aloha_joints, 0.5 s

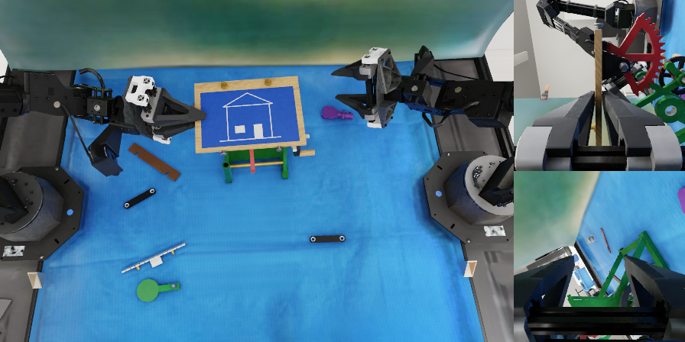R joints -43 -15 65 -25 -21 126, 221 -190 140, 48 72 -50, -50 -24 -83, 49. L joints 39 -8 55 59 -66 55, 94 93 240, -22 -98 1, 2 -2 -100, 6. Camera -207 3 771, 36 -1 -93, -3 -100 0
[0.685, -0.134, 0.960, 1.031, -1.155, 0.967, 0.09, -0.748, -0.269, 1.129, -0.440, -0.365, 2.202, 0.74]

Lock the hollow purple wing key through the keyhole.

[0.693, -0.123, 0.971, 1.031, -1.155, 0.963, 0.00, -0.651, -0.233, 0.928, -0.358, 0.146, 2.411, 0.76]
